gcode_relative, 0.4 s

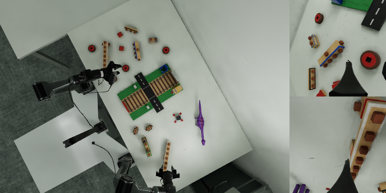R 230 -443 109, 20 21 -96, -85 52 -7, 55. L 255 275 135, 76 -7 -65, -60 -44 -66, 47. Camera 294 -5 1331, 2 4 -100, 88 -47 0

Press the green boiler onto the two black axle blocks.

T1 G91 G1 X5.6 Y44.2 Z6.4 A-3.1 B1.5 C4.8 S55.5
